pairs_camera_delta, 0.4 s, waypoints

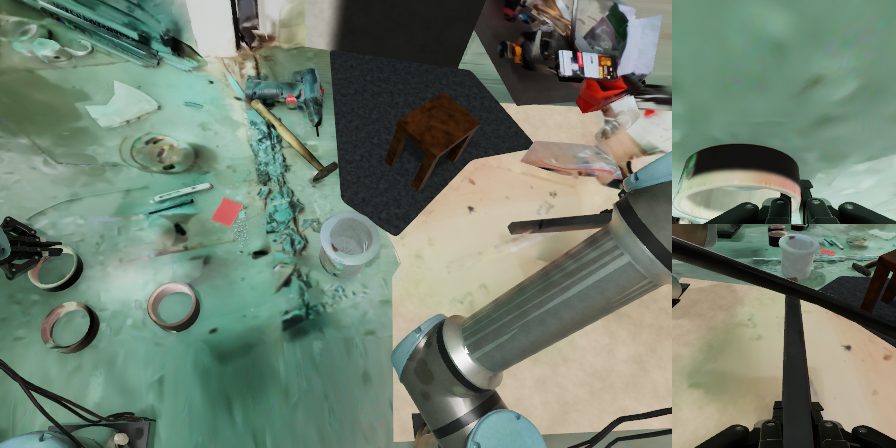R 549 -7 893, -78 38 51, -14 -88 45, 23. L -577 51 909, 63 8 77, -38 -84 39, 10. Camera 866, 11 -47 -88

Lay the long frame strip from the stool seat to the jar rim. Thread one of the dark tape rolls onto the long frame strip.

R: position x=-14 y=-30 z=-48 rotation rx=-0.2 ry=+0.0 rz=+0.2 grip=-23 | L: position x=+15 y=-21 z=-34 rotation rx=-0.1 ry=+0.1 rz=+0.1 grip=-10
